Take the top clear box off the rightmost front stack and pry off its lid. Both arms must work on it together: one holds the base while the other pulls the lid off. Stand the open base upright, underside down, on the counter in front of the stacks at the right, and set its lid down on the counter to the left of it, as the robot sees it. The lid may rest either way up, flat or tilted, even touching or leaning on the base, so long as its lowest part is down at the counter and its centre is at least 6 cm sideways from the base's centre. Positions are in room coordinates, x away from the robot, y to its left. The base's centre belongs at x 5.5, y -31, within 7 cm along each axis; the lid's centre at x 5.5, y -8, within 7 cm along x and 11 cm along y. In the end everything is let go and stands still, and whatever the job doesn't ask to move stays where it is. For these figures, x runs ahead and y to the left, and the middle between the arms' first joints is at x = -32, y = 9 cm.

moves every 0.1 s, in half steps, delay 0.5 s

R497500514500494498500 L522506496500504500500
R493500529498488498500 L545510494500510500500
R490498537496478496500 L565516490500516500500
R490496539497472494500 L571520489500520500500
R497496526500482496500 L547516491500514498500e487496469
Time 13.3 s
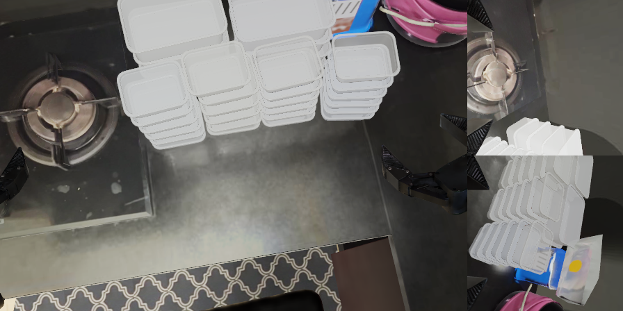C576 R565691310462556574589499546103e582683189 L402694305508558581600498492104e435689192

R498498524498482496500e547482537 L545514490500514500500e479494466
R493502529497474494500e559472552 L554516485498518502500
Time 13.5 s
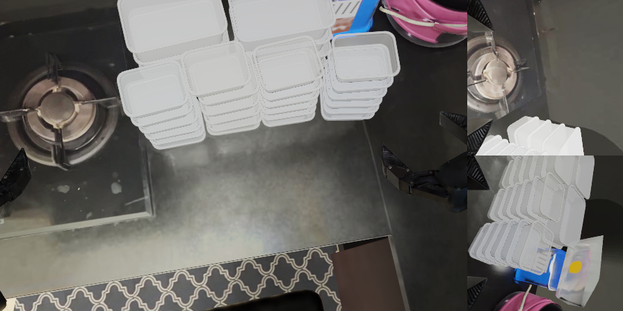C576 R565692312461557573588499548103e584683191 L404695305509558581600498490104e435689191

R501498526499484494500 L545514490498514500500
R498500524498484496500 L545512492500514500500
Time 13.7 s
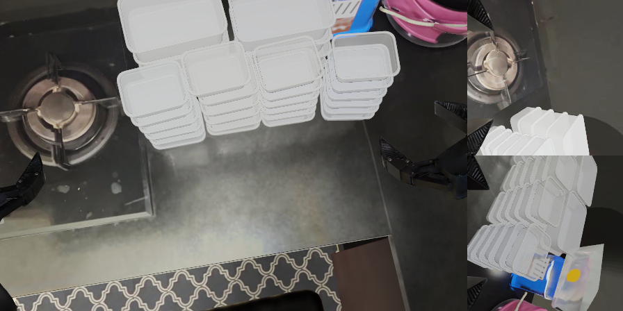C576 R564692315455558568583499556103e589683197 L411696304514558581599499484104e437689189

R491500529496474496500 L561514490500518502500
R498500524498484496500 L545512490500514500500e478492476
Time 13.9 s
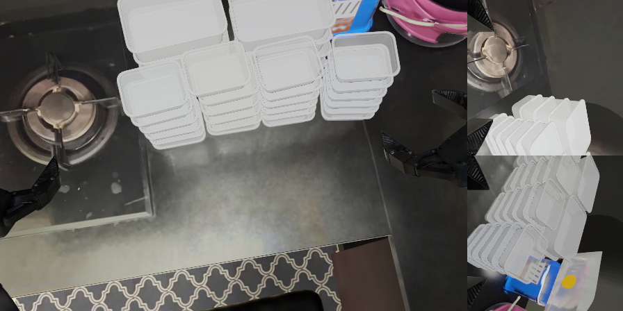C576 R563691318451559564579498562103e594681202 L416698304518557580598498479104e436689185

R497498526499484494500 L545512490500514500500e472490475
R491502529497474494500 L552516487500518502500
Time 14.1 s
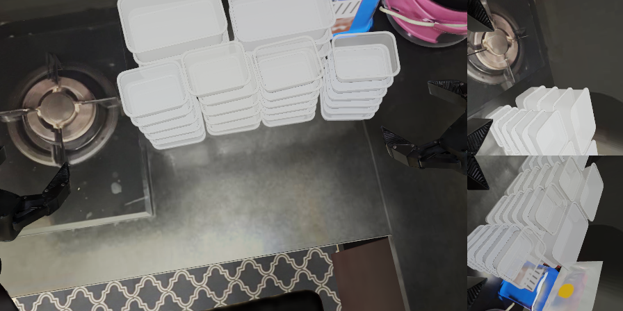C576 R563691321448561560573496568103e599679206 L421699302523558579596498474104e435689183

R494500540497470494500 L568518487500522500500
R494502540497470494500 L563520488498522500500
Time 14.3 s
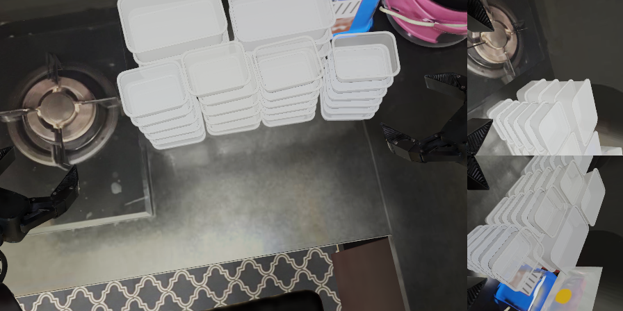C576 R562692323443563553566496575103e603676211 L427701301528558577594498467104e435688180

R494502540497470492500 L555518489498524500500e471490491
R494502540497472492500 L549514491500524500500e466490495
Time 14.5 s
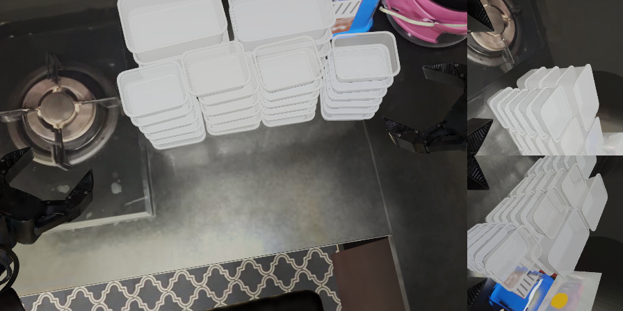C576 R562692325442563551563496577103e605674214 L431701301531557576593498464104e434688179

R494502540497472494500 L537514492500522502500
R494502540497470494500 L539514490498522502500
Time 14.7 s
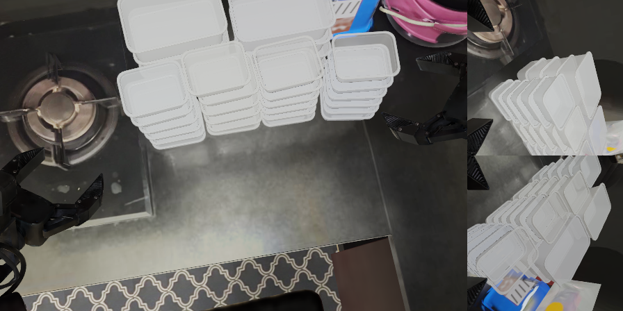C576 R561692328438565544555496583103e608671220 L436702300535557574591499458104e432687177

R494504536497470494500 L535512493500522502500
R495504534497472492500 L531508495500522500500
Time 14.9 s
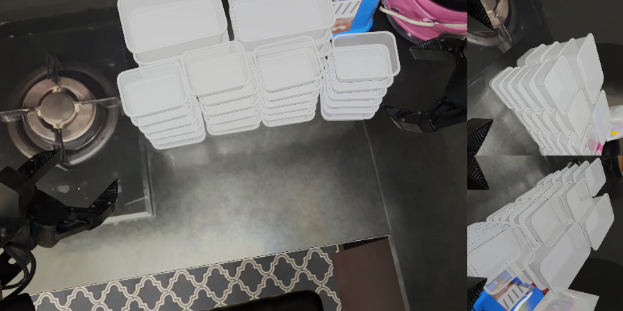C576 R560692331435567536545496589103e611667227 L443704299542557571587498451104e431687176

R498500522498484496500 L516506498500512500500
R496500520498484496500 L514504499500512500500
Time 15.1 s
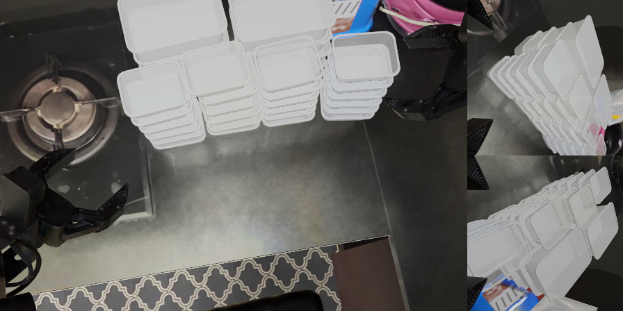C576 R559693335434570528535496594103e612663234 L447705298547557567583499444104e427686175

R496508516496478496500 L518504498500516500500
R494504516498484498500 L512504499500512502500
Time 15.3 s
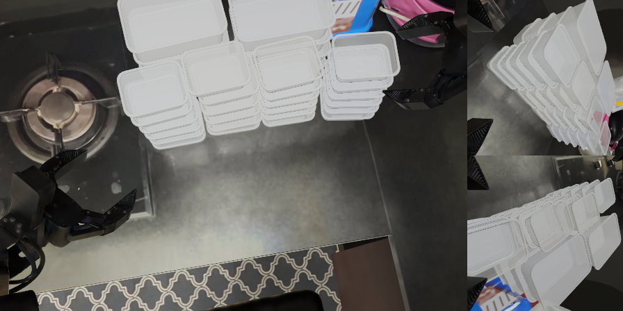C576 R558694338432571519524497597103e611660242 L451706297552557563578499437104e425685176

R497502514498486498500e493472533 L510502499500512502500
R497506510498484496500e490468535 L514502497500514500500
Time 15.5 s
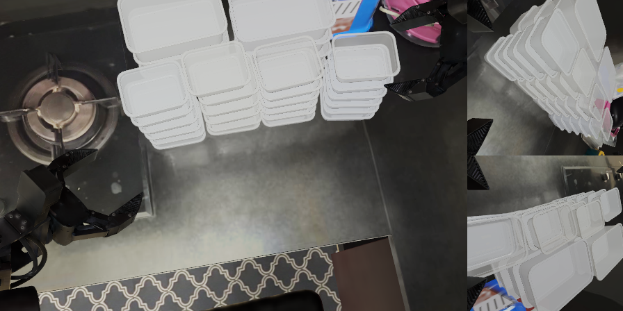C576 R558694341433573512515497599103e609657248 L454707297556557560574499432104e423685177

R503508512499484494500 L512504499502512500500
R501506512498490496500 L512504499500508500500
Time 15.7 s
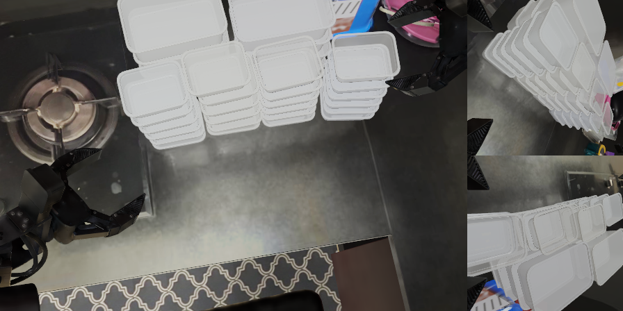C576 R558695342433574507508498600103e607656252 L456708296559557557570498429104e422684177

R497504514 L512504497
R497502510500498500500 L510502499
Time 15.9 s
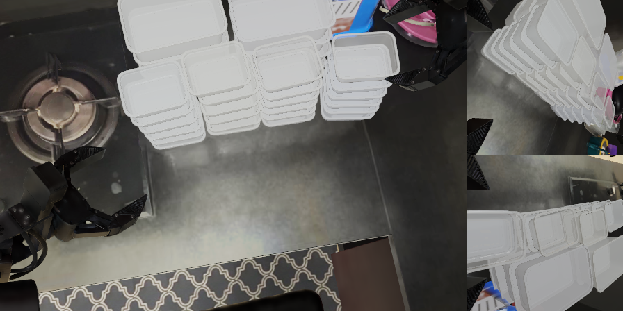C576 R557696343433575502502499600103e605654256 L457708296561558554567499426104e421684179

R498502504e503486508 L506502499
Re508488503
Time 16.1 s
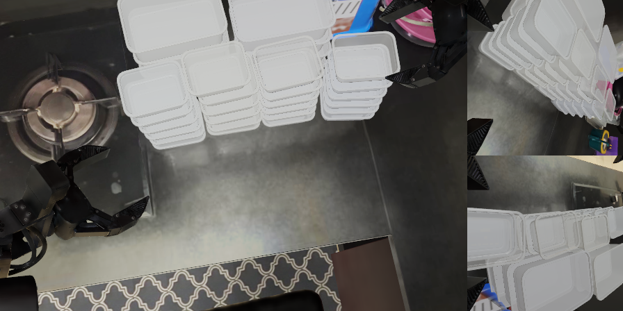C576 R558697344435576498496500600103e604651259 L458708296563557552564499423104e419684180

R506502501
hold
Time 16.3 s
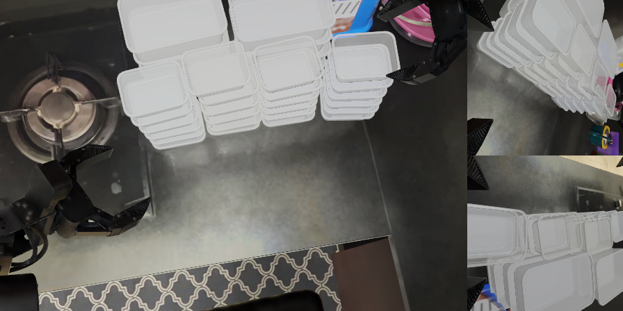C576 R558697345436576496494500600103e602650262 L459709296565557550562499422104e419683180

hold
hold
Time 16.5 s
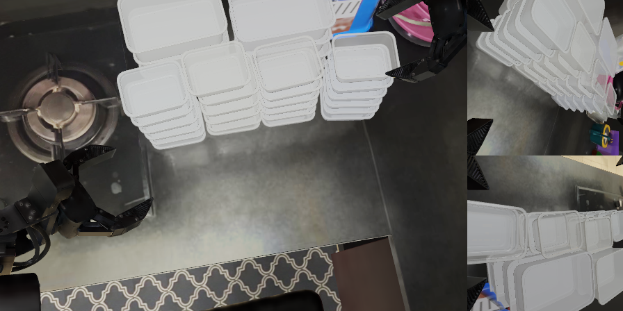C576 R557698346435576495493500600103e601649263 L460709296565557550562499421104e419683180

hold
hold
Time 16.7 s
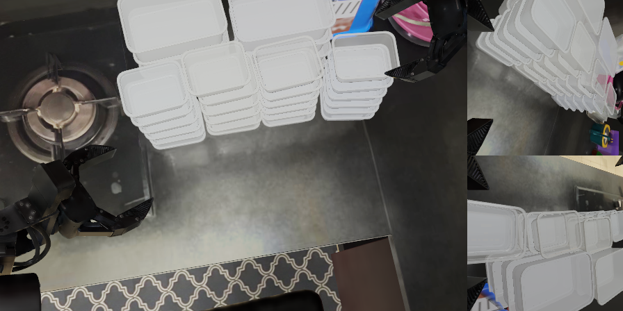C576 R557698346435576495493500600103e602648263 L460709296565557550562499421104e419683180

hold
hold
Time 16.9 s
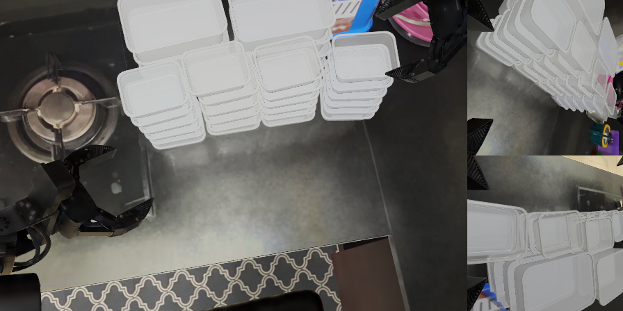C576 R557698346436577495493501600103e602648263 L460709296565558550562499421104e419684180

R500508498
R502514498
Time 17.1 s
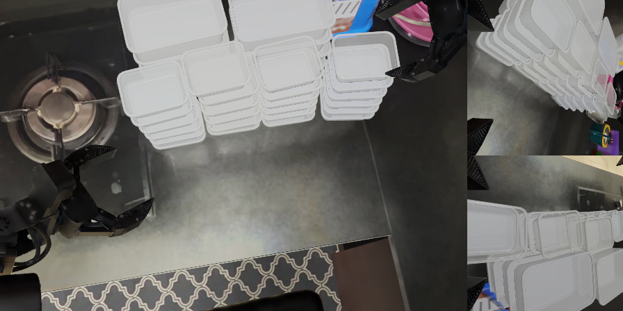C576 R557698346436576495493500600103e602648263 L460709296565558550562499421104e419684180

R502520498
R500524498
R500524496
R500524496e506496497
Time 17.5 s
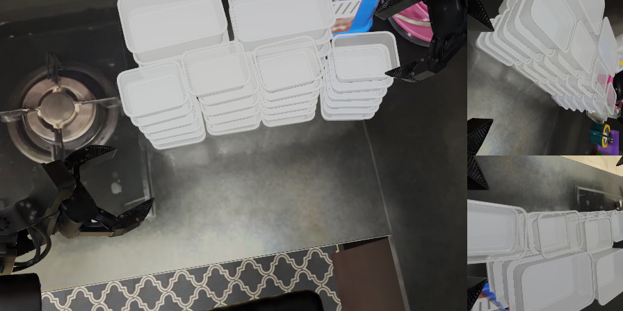C576 R557698346436576495493500600103e602648263 L460709296565558550562499421104e419684180

R500516496e510492499
R504512498
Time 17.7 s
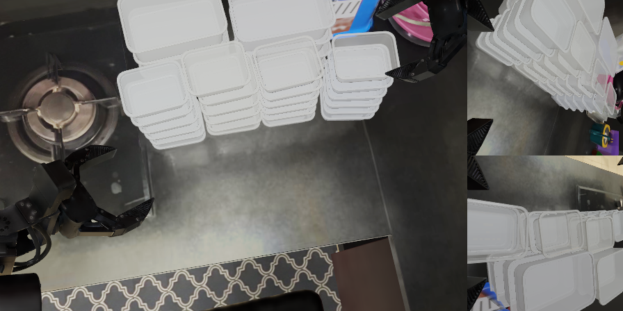C576 R558699346436576495493500600103e601648263 L460709296565558550562499421104e419684180

R502510500
R500514500
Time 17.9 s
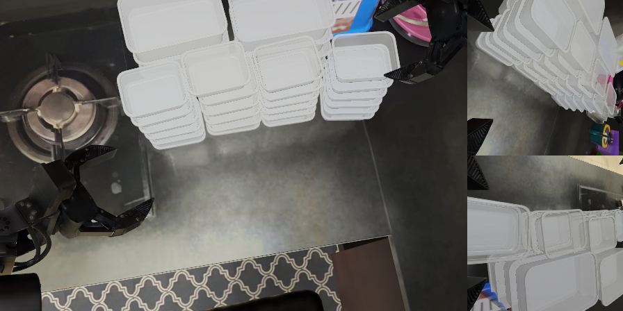C576 R558701346435576495493500600103e601649263 L460709296565558550562499421104e419684180

R500514500
R500516498
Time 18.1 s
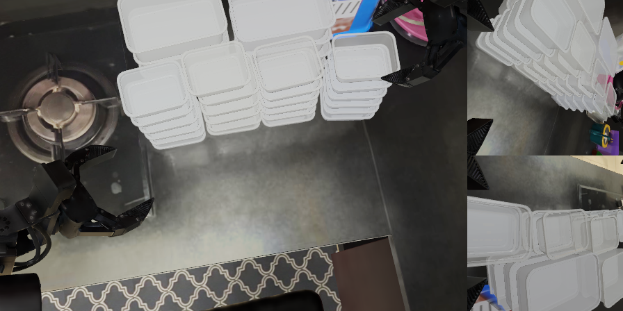C576 R557703345435576495493500600103e601648263 L460709296565558550562499421104e419684180

R498510500
R498506498500502500460
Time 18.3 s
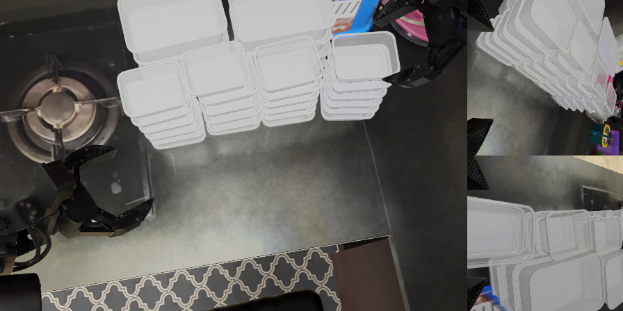C576 R558704345436576495493500600103e601648263 L460709296565558550562499421104e419684180

R498504498500500500460e508492499
R500504498500500500460e506492501
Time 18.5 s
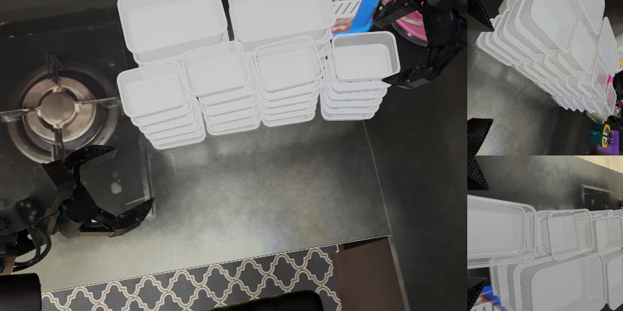C576 R558705346436576495493500600103e601648263 L460709296565558550562499421104e419684180

R504504500500500498460
R502504498500500498460
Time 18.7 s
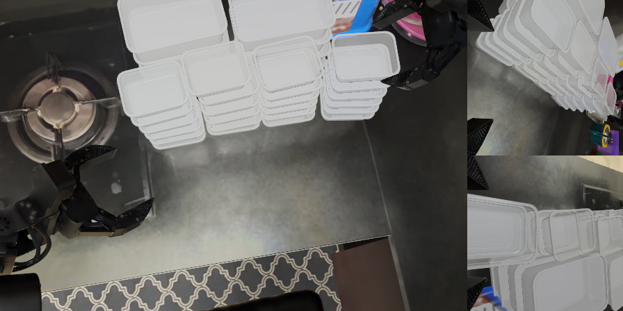C576 R558706346436576495493500600103e601648264 L460709296565558550562499421104e419684180

R500504498498500500460
hold
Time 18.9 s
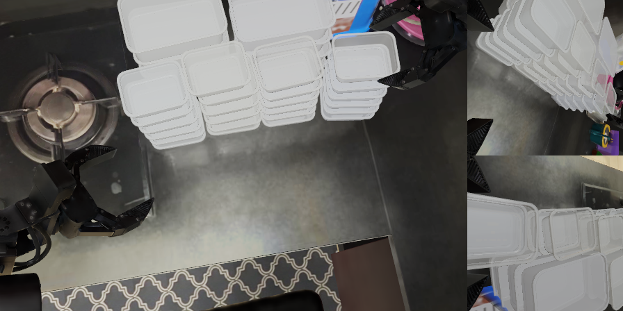C576 R557706346435576496493500600090e601648263 L460709296565558550562499421104e419684180

hold
hold
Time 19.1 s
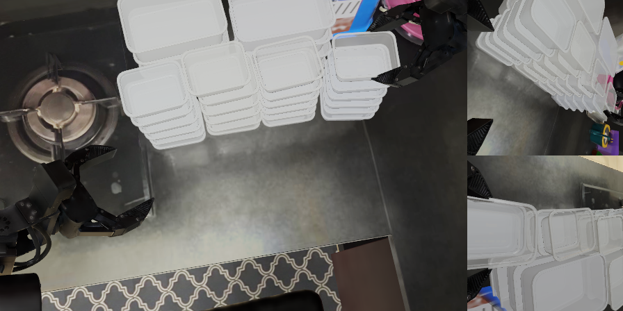C576 R557706346435576496493500600080e602647263 L460709296565558550562499421104e419684180

hold
R501478494 L524506502502506500500
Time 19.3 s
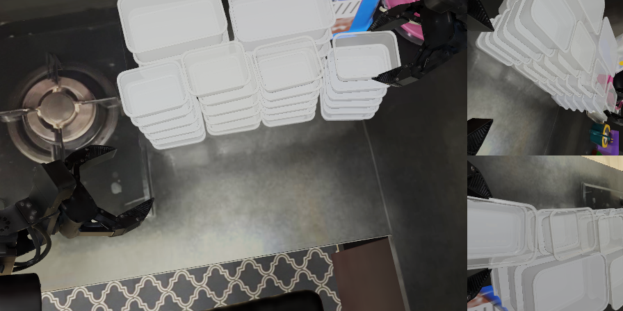C576 R558707346435576496493500600081e601647264 L460709296565558550562499421104e419684180

R503456488 L546512505502512500500
R506460462 L562516506500516500500
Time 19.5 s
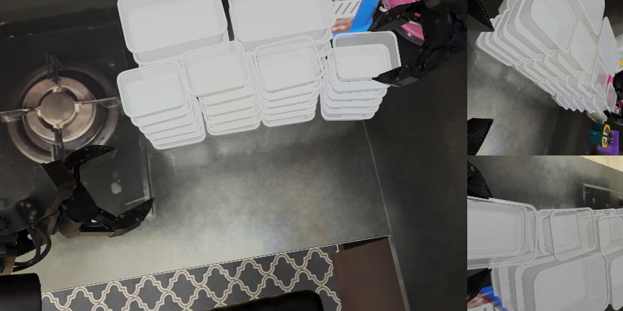C576 R558707346435576496493500600081e601647264 L460709296565558550562499421104e419684180

R510478441 L565516509500516500500
R512494437 L560512508500516500500
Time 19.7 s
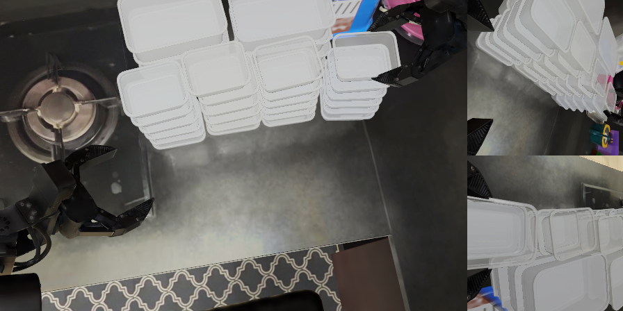C576 R557707346435576495493500600081e601647264 L460709296565558550562499421104e419684180

R511500435 L560512508500516500500
R509502431 L563514508502516500500
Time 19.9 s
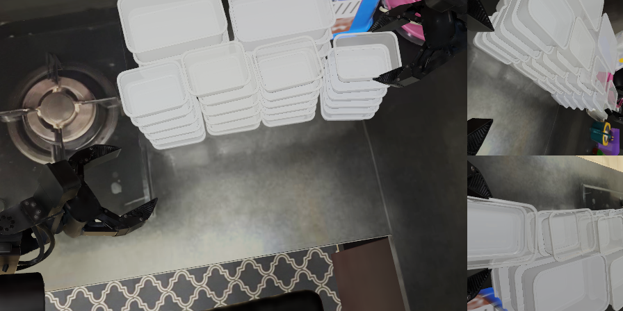C576 R558705345436577495494501600081e603647262 L463710296566557548560499420104e419684181

R512504435 L560512506502516500500
R504514436500502498490 L560514508500516500500
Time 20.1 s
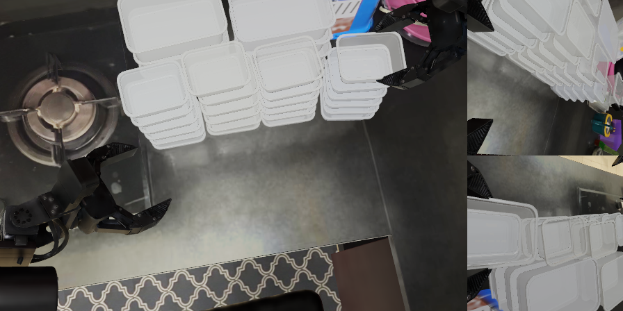C576 R558701341435576496494500600081e608646258 L470712296569558545555499416104e420684184

R497522433 L565514509500518500500
R496522435 L560512508500516498500
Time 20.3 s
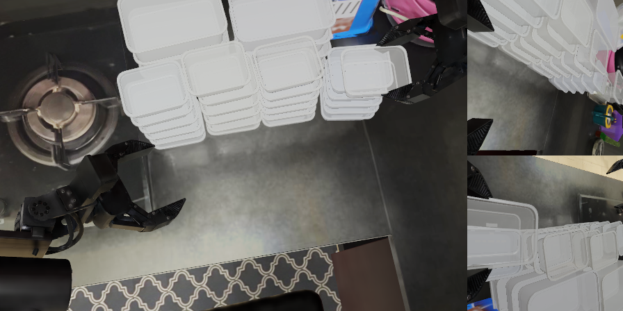C576 R559701334436576495493500600081e614645252 L476713297571558541550499414104e420685187

R485532446498502500490 L560512508502516500500
R474542453 L565516509502518500500
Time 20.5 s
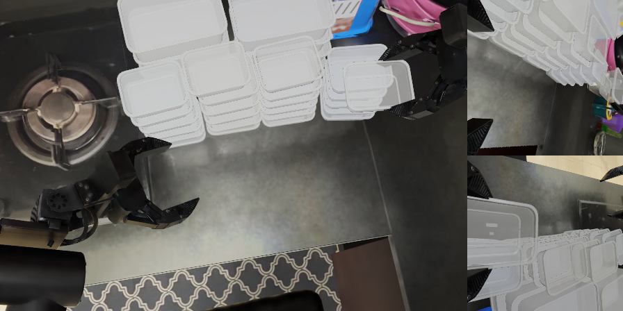C576 R560701327435576496493500600081e620642247 L482715297573558537545499411104e422685191

R474538459 L558512506500516500500
R471540467498502500490 L556512508500516500500
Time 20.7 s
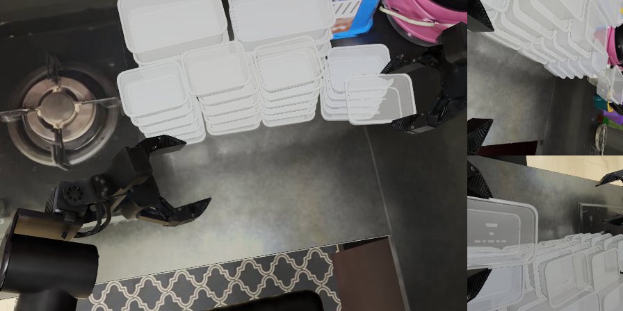C576 R560702322436576497495499600081e624639242 L488717298575558532540499408104e423685194

R462546474 L563512508502520500500
R474530479 L544508506500514500500
